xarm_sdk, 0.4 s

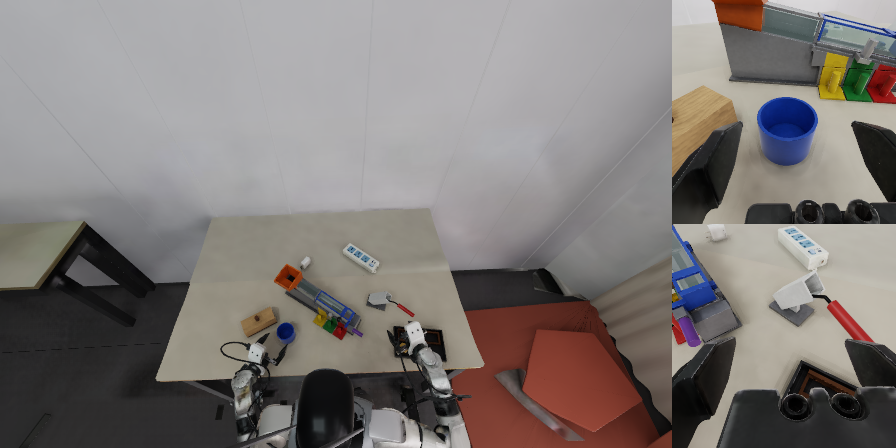R 290 -222 132, 79 38 -47, 43 -90 -1, 81. L 249 213 86, 86 -44 -26, -44 -90 3, 80. Camera -47 -39 1093, 65 4 -76, 3 -100 -3
right.set_servo_cartesian([289.6, -222.5, 132.2, -179.3, -61.8, 24.9])
right.set_gripper_position(838)
left.set_servo_cartesian([249.5, 213.4, 86.4, 173.3, -74.7, -20.0])
left.set_gripper_position(834)

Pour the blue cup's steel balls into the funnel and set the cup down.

right.set_servo_cartesian([289.5, -222.4, 132.0, -179.2, -61.8, 24.8])
right.set_gripper_position(836)
left.set_servo_cartesian([248.3, 216.4, 86.6, 175.0, -74.2, -20.8])
left.set_gripper_position(844)
